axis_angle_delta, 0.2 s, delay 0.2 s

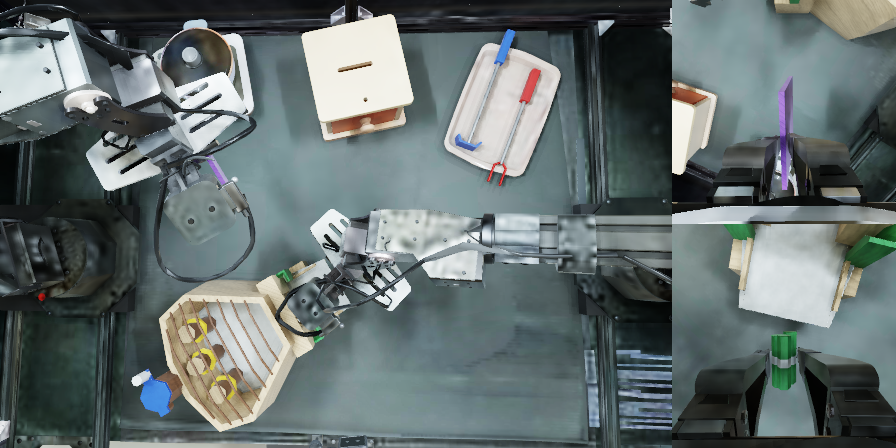R -15 0 86, -18 16 -97, 72 69 -2, 20. L 125 179 250, 0 0 -100, -52 86 0, 5. Camera -1 5 702, 9 3 -100, 0 -100 -3

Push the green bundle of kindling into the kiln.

right position: -2.6 3.5 1.9; rotation: 0.16 0.01 -0.99 8.6; gripper: 0.0
left position: 0.0 0.0 0.0; gripper: 0.0
